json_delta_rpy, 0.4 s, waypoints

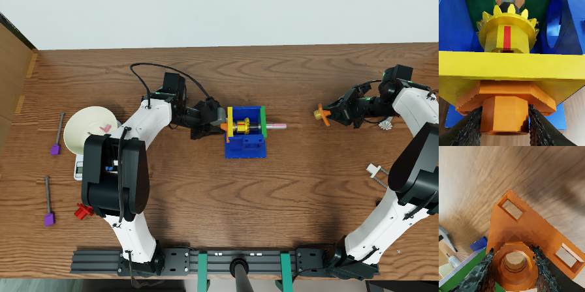R 444 -284 75, 31 59 -74, -56 -52 -65, 27. L 386 58 96, 2 -80 -60, -100 -3 0, 27. Camera 68 33 799, 34 4 -94, 0 -100 -4

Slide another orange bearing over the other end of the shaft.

{"right": {"position": {"x": -62.2, "y": 72.2, "z": 13.3}, "rotation": {"roll": 30.8, "pitch": 11.3, "yaw": -10.5}, "grip": 0.00}, "left": {"rotation": {"roll": 0.0, "pitch": 0.1, "yaw": 0.1}, "grip": 0.00}}
